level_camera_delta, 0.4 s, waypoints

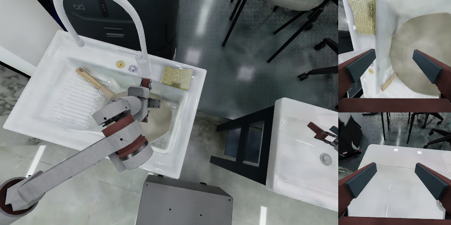R 599 498 69, 11 70 71, 99 1 -17, 78. L -63 483 163, 4 93 38, -11 38 -92, 78. Base. Camera 714, 3 97 23, 100 -3 0

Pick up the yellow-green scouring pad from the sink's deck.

R500500500500500500500 L500500500500500500500 B519505488
